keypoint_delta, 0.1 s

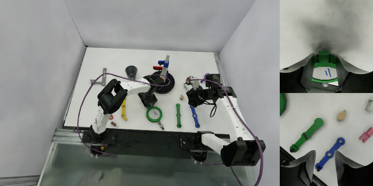R 313 777 365, -35 85 38, 74 0 68, 38. L 65 906 389, -3 100 7, 88 0 47, 40. Camera 930, 0 88 47, 100 0 0

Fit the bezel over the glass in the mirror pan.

R500500500497500497503500503 L500500500465501481535501519
